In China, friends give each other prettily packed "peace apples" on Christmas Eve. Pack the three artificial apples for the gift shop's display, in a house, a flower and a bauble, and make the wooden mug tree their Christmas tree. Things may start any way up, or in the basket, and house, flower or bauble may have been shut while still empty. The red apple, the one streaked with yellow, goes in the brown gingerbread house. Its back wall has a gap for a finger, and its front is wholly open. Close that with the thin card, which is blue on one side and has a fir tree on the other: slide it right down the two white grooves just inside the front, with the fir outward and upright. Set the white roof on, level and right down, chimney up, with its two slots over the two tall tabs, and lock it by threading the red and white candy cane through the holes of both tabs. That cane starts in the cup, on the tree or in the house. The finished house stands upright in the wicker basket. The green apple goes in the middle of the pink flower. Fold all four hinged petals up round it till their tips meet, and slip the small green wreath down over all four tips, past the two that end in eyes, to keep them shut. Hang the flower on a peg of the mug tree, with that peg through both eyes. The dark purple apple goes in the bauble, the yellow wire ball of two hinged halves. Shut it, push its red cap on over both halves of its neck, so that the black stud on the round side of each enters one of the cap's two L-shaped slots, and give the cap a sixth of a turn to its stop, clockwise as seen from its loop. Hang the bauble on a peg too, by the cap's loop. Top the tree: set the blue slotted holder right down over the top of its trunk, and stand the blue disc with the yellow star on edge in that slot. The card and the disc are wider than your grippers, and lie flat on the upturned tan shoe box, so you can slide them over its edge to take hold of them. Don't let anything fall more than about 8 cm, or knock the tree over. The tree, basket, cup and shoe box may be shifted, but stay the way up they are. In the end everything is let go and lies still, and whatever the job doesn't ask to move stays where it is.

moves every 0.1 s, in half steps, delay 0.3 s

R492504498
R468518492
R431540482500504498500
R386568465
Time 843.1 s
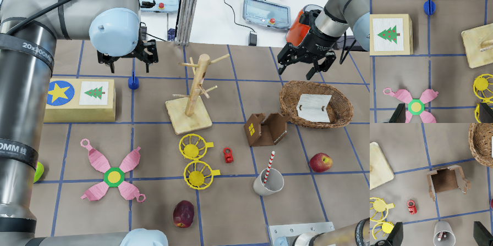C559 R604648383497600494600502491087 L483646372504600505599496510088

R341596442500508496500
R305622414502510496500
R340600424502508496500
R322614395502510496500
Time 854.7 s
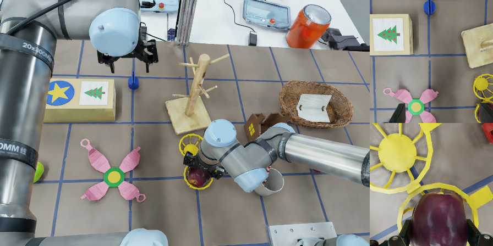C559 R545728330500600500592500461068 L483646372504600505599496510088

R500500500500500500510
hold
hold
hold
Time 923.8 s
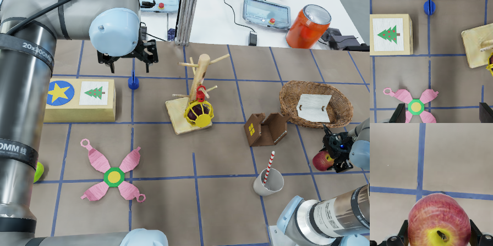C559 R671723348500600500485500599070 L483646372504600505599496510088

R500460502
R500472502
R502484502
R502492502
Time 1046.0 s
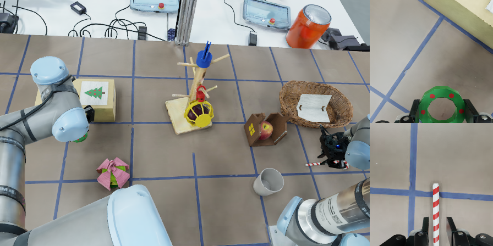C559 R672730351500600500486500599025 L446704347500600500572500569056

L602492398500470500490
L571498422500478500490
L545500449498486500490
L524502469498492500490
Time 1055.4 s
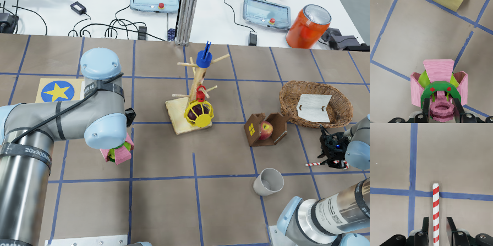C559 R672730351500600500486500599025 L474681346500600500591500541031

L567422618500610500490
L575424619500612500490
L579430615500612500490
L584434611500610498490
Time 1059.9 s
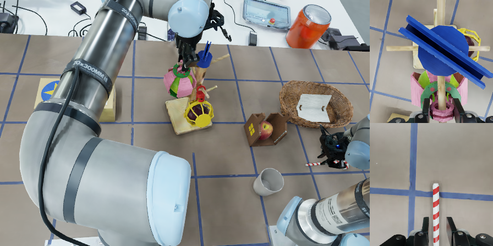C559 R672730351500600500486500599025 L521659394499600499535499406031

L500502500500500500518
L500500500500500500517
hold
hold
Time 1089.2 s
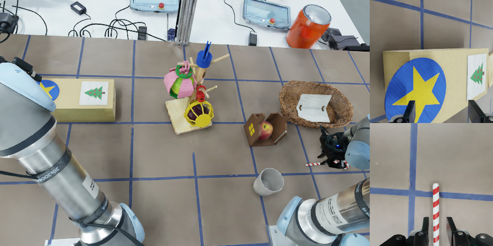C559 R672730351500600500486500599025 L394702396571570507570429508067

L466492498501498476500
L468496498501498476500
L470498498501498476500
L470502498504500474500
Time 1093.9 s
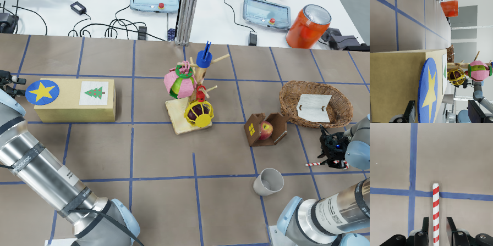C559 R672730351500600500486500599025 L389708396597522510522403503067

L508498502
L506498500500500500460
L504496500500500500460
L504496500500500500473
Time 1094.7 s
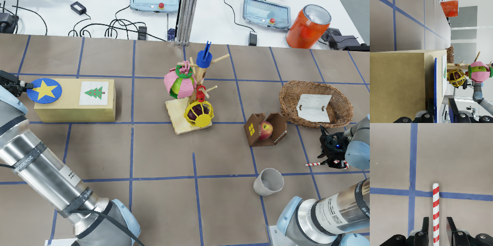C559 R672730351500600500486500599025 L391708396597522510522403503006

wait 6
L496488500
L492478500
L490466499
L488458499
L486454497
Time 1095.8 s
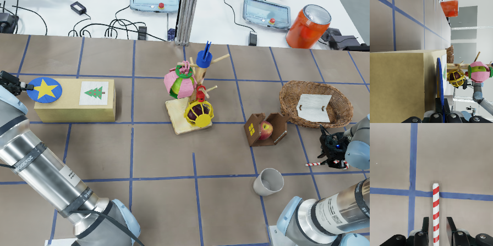C559 R672730351500600500486500599025 L391707396597522510522403503004

L484450497
L488460497
L490472497
L494484498
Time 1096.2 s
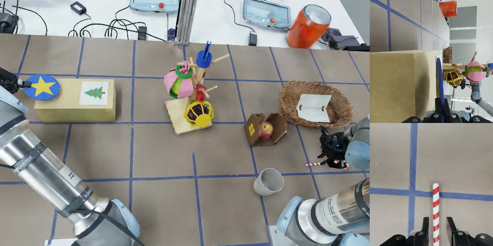C559 R672730351500600500486500599025 L389702396597522510522402504004

L496490498
L498494500
L498496500
hold
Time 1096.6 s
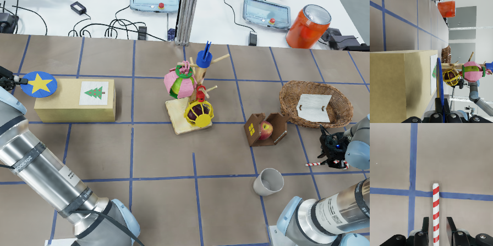C559 R672730351500600500486500599025 L389700396597522510522402504004

hold
hold
hold
hold
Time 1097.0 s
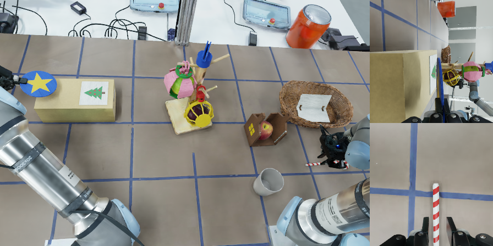C559 R672730351500600500486500599025 L388699396597522510522403503004

L506500500502502502497
L522494505510510507497
L545488513521520513497
L577480523535532522497
L608472530548546531497
L636462538564560538497
L664452542578576543497
L686444545589590545497
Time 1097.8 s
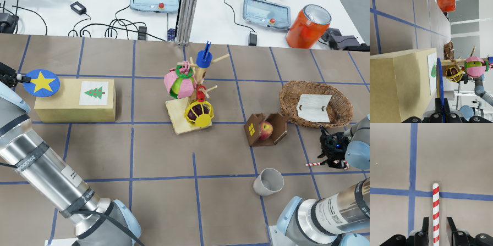C559 R672730351500600500486500599025 L396697398595530502530405488004

L706434546599604548497
L722424547607616548497
L734412546613626547497
L682430533588600535497
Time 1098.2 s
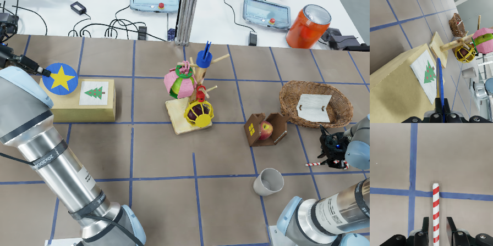C559 R672730351500600500486500599025 L417690404585550484534424445004

L690420531590608535497
L701406528594616536497
L725384525602632538497
L681404517580606531497
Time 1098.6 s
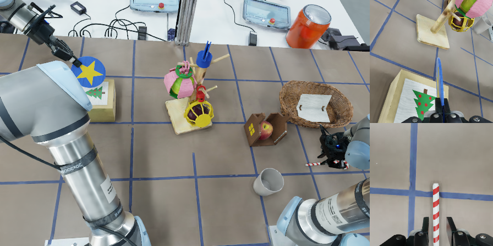C559 R672730351500600500486500599025 L439682408567570475513456411004

L694388512584614531497
L704372502586620533497
L727348493594632536497
L683374491574606528497
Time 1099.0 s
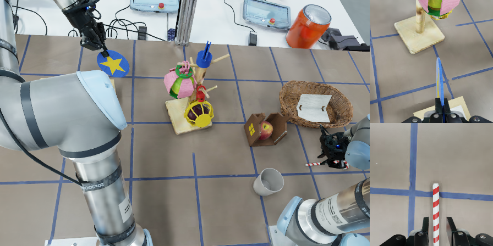C559 R672730351500600500486500599025 L463670411543588479471491405004

L689360481576608531497
L692348467576608533497
L703330452580612535497
L661362457562588528497
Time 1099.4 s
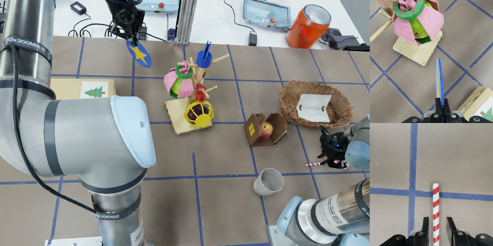C559 R672730351500600500486500599025 L487653411524597495428514432004

L657356447562586528497
L650356437560582528497
L646350429562582528497
L639352422560576528497
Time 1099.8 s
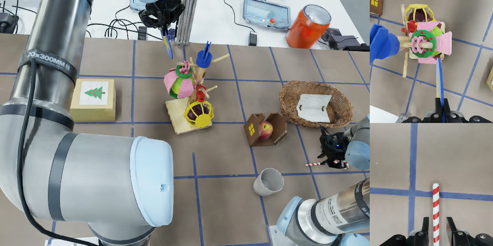C559 R672730351500600500486500599025 L511633405513597520404517477004

L621366423555566525497
L598388432545554521497
L571418448531538516497
L546448467519524509497
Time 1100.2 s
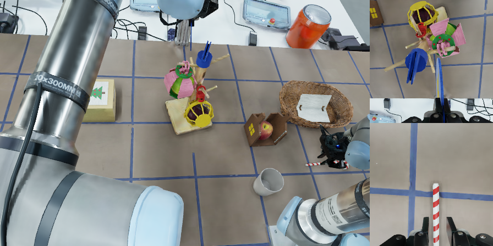C559 R672730351500600500486500599025 L527615397512591540401508512004

L527472480512514505497
L515488489506508502497
L508496494
L504500498
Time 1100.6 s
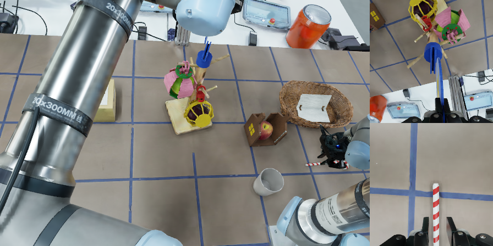C559 R672730351500600500486500599025 L533607392513587548403501524004

L504502498
hold
hold
hold
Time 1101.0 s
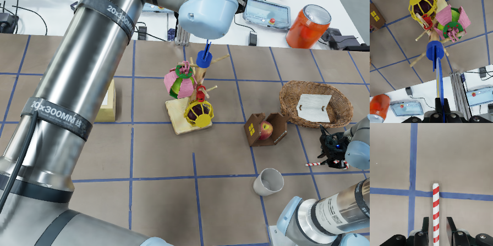C559 R672730351500600500486500599025 L534607391513587548403500526004

hold
L503522514
L508564539
L511586549
L509578545
L506556532
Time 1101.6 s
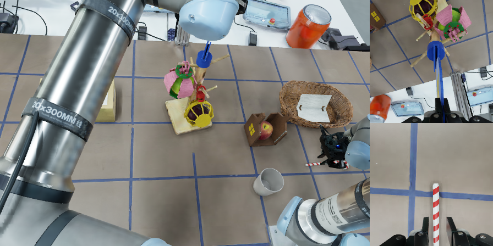C559 R672730351500600500486500599025 L535609393513586548403500526004

L503534520
L501518510
L500510506
L500506504
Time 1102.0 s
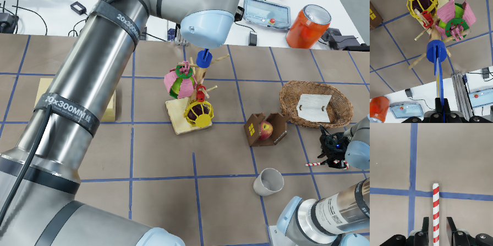C559 R672730351500600500486500599025 L536617397513586548403500526004

L498504502
hold
hold
hold
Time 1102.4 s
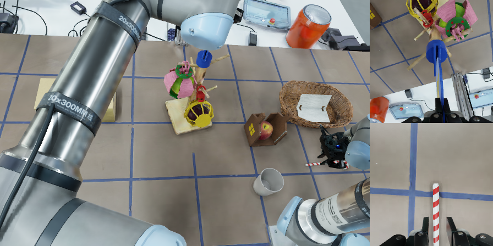C559 R672730351500600500486500599025 L536618397513587548403500526004

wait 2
L500506494
L501514490
L501512490
L500508492
L502508494
L502510496
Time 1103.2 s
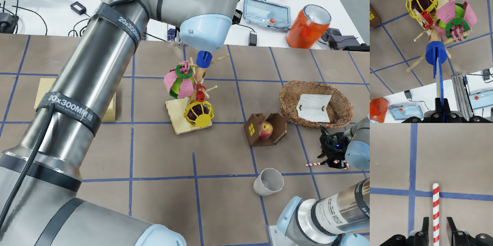C559 R672730351500600500486500599025 L536619397513587548403500526004

L502514496
L502516498
L502518498
L502520498
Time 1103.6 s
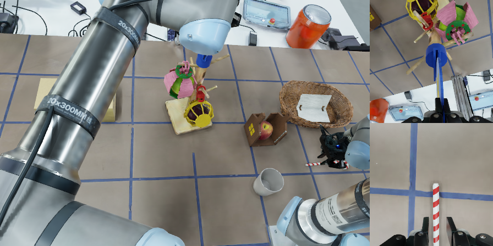C559 R672730351500600500486500599025 L536621396513587548403500526004

L502520498
L500522498
L500522498
L500524498
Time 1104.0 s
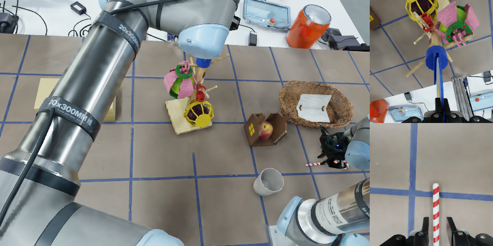C559 R672730351500600500486500599025 L536624396513587548403500526004

L500518498
L502512498
L502504498500500500524
L500502498500500500524
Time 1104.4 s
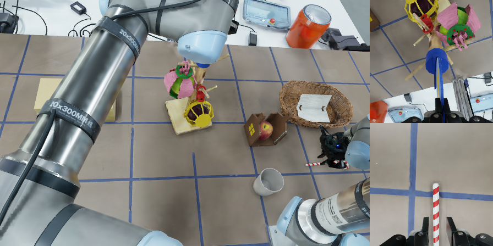C559 R672730351500600500486500599025 L536627396513587548403500526004

L500502498500500500524
L500502498500500500524
L502500500500500500515
L502500500
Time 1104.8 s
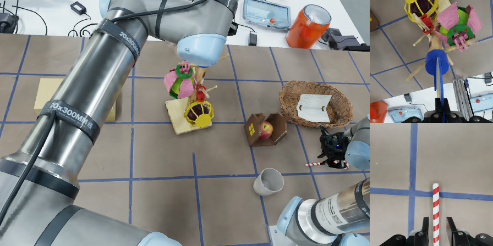C559 R672730351500600500486500599025 L536627396513587548403500526012

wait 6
L496488494
L497478488
L495468482
L493462478
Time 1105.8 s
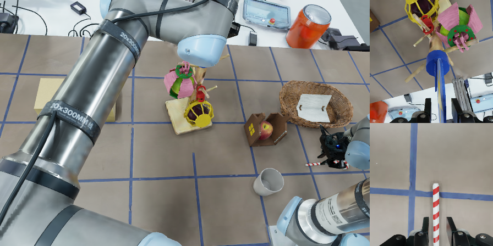C559 R672730351500600500486500599025 L536627396513587548403500526028

L493458476
L493456476
L491456475
L493460478
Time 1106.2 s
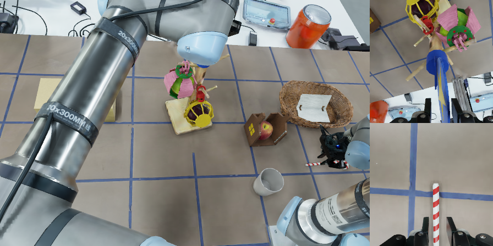C559 R672730351500600500486500599025 L535623394513587548403500526028

L495472484
L497482488
L498490494
L498494496
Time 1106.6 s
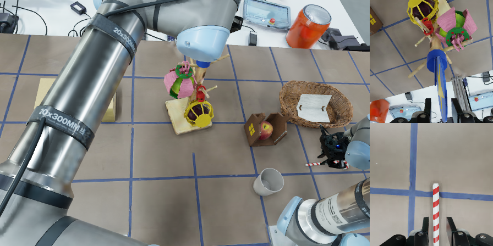C559 R672730351500600500486500599025 L535618391513587548403500526028

L498496498
L498496498
hold
hold
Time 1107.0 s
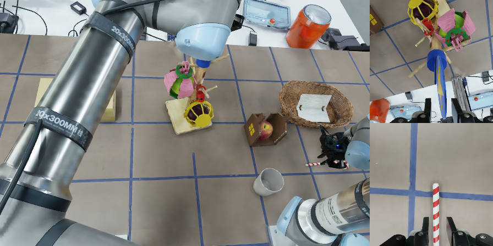C559 R672730351500600500486500599025 L535617391513587548403500526028

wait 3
L459502510492496500500
L383504521476488495500
L344502523471484490500
L363504520473486490500
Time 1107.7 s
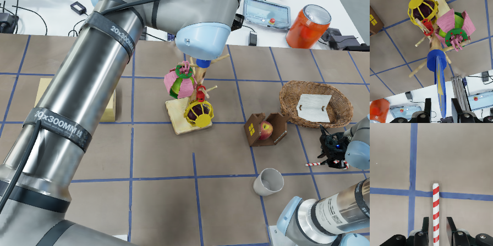C559 R672730351500600500486500599025 L534617391513587548403500526028

L403504512480490493500
L446504507488494495500
L474504504494496498500
L488504503
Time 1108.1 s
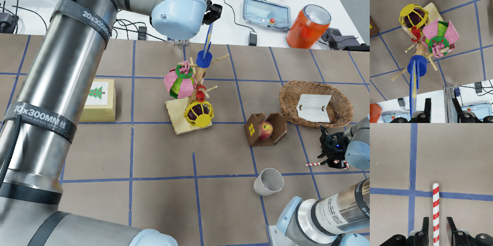C559 R672730351500600500486500599025 L518617393513591539402506520028

L496504502
hold
hold
hold
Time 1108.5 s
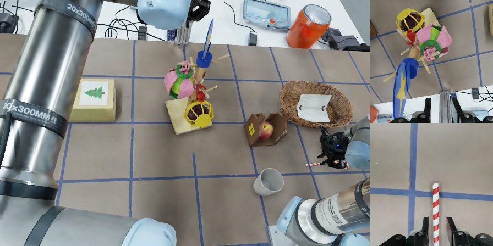C559 R672730351500600500486500599025 L514617393514592537402507518028

L479540521494498500500
L412642563480490501500
L316782599462480498500
L326762588466482498500
L360708564472486496500
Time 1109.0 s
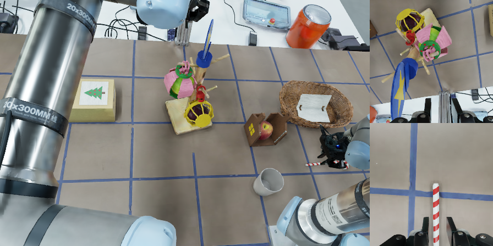C559 R672730351500600500486500599025 L513620395514592536402508517028

L309778547464480492500
L350718527472484492500
L381672517478488493500
L332742494469482488500
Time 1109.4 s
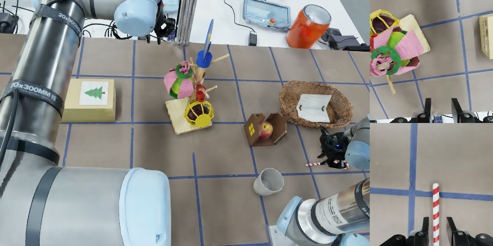C559 R672730351500600500486500599025 L493650406512596523401511509028

L368690490477486489500
L330748466469480484500
L372690468477484487500
L384674461479486487500
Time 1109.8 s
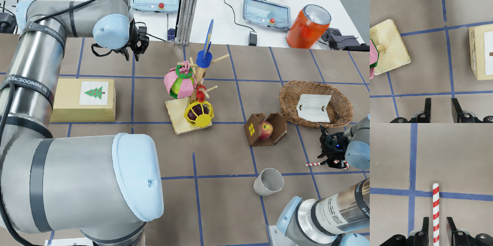C559 R672730351500600500486500599025 L474677408515598513401515500028

L424618469486490491500
L451574477490494495500
L475542486494496498500
L486520493
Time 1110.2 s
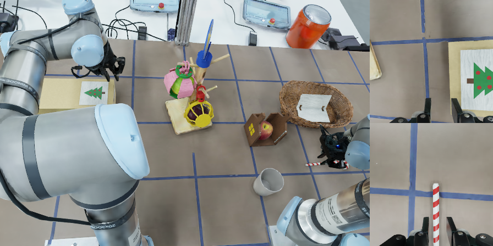C559 R672730351500600500486500599025 L459700404520598504402520492028

L494510496
L496504498
hold
hold
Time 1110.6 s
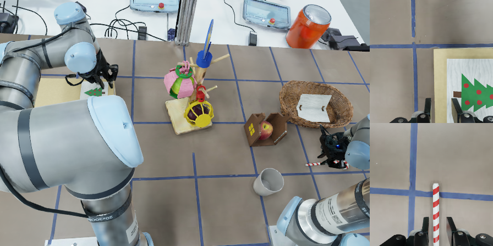C559 R672730351500600500486500599025 L456705402521598502403521489028

hold
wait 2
L508508500502500500473
L514518501502500500473
L520524501500500500473
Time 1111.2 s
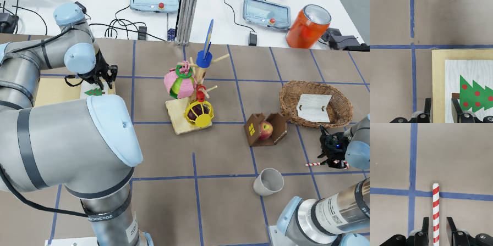C559 R672730351500600500486500599025 L455705402521598502403521489028

L522528501
L522528501500500500484
L516528501
L512528501
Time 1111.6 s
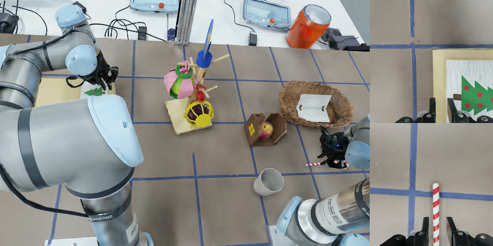C559 R672730351500600500486500599025 L457708402521598502403521489002

L508522500
L506520500
L504520500
L502518500
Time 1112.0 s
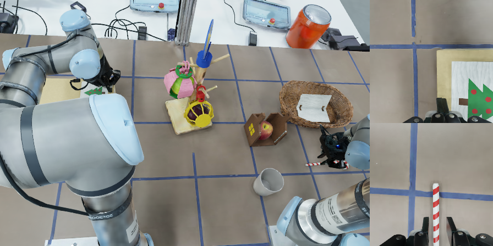C559 R672730351500600500486500599025 L458711402520598502403521489000

L502514500
L502510500
L502506500
hold
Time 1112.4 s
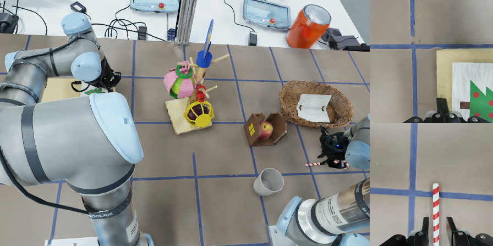C559 R672730351500600500486500599025 L458713402520598502403521489000

L498502500
L494500498
L490498497
L488498497
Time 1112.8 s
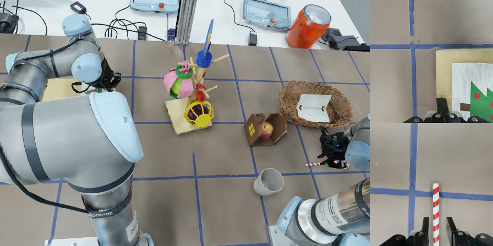C559 R672730351500600500486500599025 L458714402520598502403521489000

L486498499
L486498499
L486498499
L488498499
L488498499
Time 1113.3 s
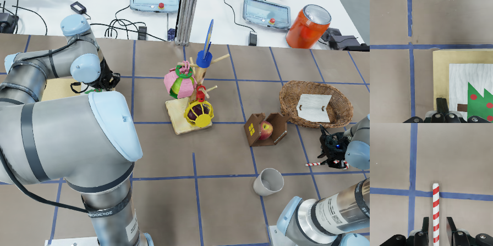C559 R672730351500600500486500599025 L457714402520598502403521490000

L488498499
L490496497
L490496497
L488498497
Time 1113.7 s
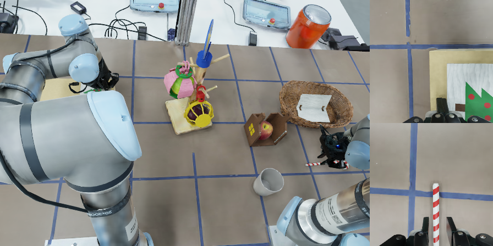C559 R672730351500600500486500599025 L456714402521598502403521490000

L488498497
L488498499
L488498497
L488498497
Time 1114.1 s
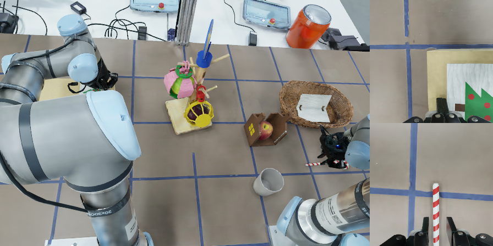C559 R672730351500600500486500599025 L455714402521598502403521490000

L488498497
L488498497
L490498497
L492498498
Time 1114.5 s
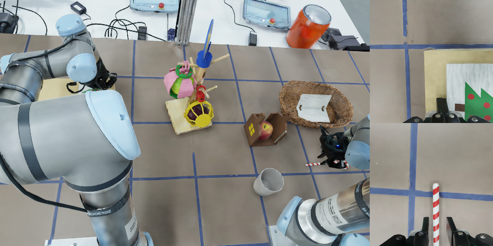C559 R672730351500600500486500599025 L454714402521598502403521490000

L494498498
L494498498
L496498498
L496498498
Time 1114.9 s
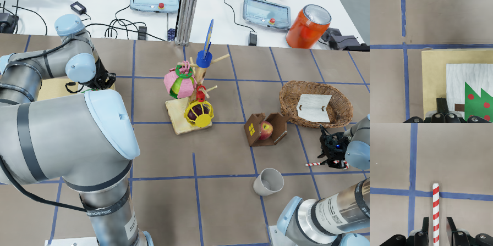C559 R672730351500600500486500599025 L454714402521598502403521490000

L496498498
L496498498
L496498498
L496498498
L496498498
L496498498
L496498498
L486496497
L476496497
L464496496
L456496495
L452496495
L448498493
L448498493
L448498493
